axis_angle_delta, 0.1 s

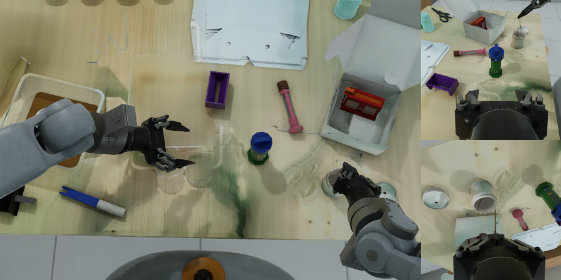R 422 -294 135, 70 1 -72, 21 95 22, 1. L 450 36 143, 14 -69 -71, -98 -19 0, 72. Camera 91 -19 1251, 32 1 -95, 3 -100 0

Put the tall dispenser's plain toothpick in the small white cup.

right position: -0.7 -0.3 -0.7; rotation: -0.49 -0.53 0.69 2.9; gripper: 0.0
left position: -0.1 -0.4 0.4; rotation: -0.67 -0.28 -0.68 0.6; gripper: 7.2
